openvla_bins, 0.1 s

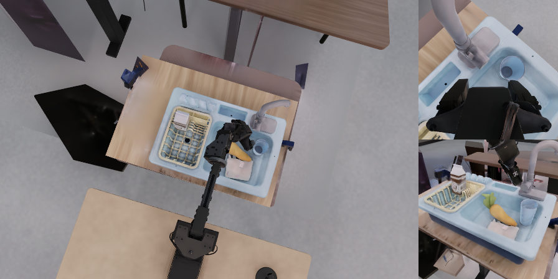R 111 -15 1064, 43 -4 90, 44 88 -18, 50. Camera 1180, 0 -19 -98

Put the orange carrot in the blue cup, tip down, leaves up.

124 131 131 128 128 155 255
